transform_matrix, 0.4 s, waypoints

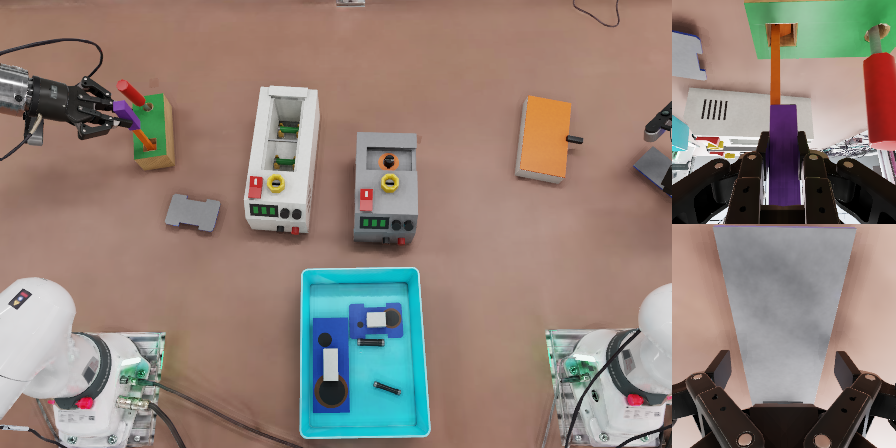R 404 -757 35, -28 -25 -93, 67 -74 0, 87. L 501 478 186, 12 -76 -64, 99 14 2, 24. Camera -38 27 1054, 32 1 -95, -1 -100 -1
right matrix: 0.689 0.668 -0.281 0.404 0.621 -0.744 -0.246 -0.757 -0.373 -0.005 -0.928 0.035; gripper: 0.087
left matrix: -0.076 0.990 0.118 0.501 0.639 0.139 -0.757 0.478 -0.766 0.017 -0.643 0.186; gripper: 0.024

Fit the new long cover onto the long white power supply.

right matrix: 0.689 0.668 -0.280 0.404 0.622 -0.744 -0.246 -0.757 -0.373 -0.005 -0.928 0.035
left matrix: -0.077 0.990 0.118 0.501 0.639 0.139 -0.757 0.478 -0.766 0.017 -0.643 0.185; gripper: 0.052
